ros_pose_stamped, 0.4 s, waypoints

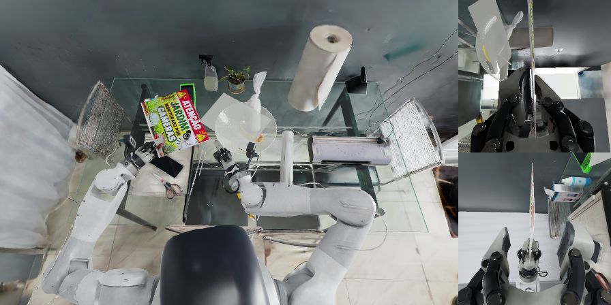R 499 25 269, 85 52 -5, 0 -9 -100, 66. L 523 248 270, 78 -63 -2, 1 -2 100, 2. Camera 77 -32 1069, 45 1 -90, 3 -100 0
right_pose: {position: {x: 0.4988, y: 0.0253, z: 0.2690}, orientation: {x: -0.646, y: 0.329, z: -0.359, w: 0.587}}
right_gripper: {position: 0.0663}
left_pose: {position: {x: 0.5234, y: 0.2478, z: 0.2699}, orientation: {x: 0.644, y: 0.306, z: 0.305, w: 0.631}}
left_gripper: {position: 0.0024}

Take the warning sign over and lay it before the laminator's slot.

right_pose: {position: {x: 0.4978, y: 0.0066, z: 0.2767}, orientation: {x: -0.618, y: 0.356, z: -0.351, w: 0.607}}
right_gripper: {position: 0.0653}
left_pose: {position: {x: 0.5355, y: 0.2053, z: 0.2754}, orientation: {x: 0.653, y: 0.283, z: 0.281, w: 0.644}}
left_gripper: {position: 0.0000}
